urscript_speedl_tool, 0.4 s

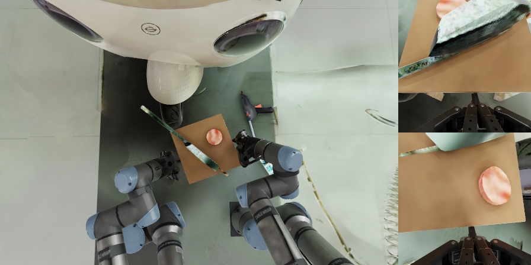R 181 936 78, -42 86 27, -32 -43 85, 1. L -78 941 -18, 46 87 17, 36 0 -93, 1. Camera 1206, 2 99 12, 100 -2 0

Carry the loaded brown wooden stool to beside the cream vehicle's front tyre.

speedl(in_tool([-0.009, -0.004, -0.002, 0.00, 0.00, 0.00]), a=5) # right
rq_move(255) # right
speedl(in_tool([-0.008, 0.001, -0.001, 0.00, 0.00, 0.00]), a=5) # left
rq_move(255) # left
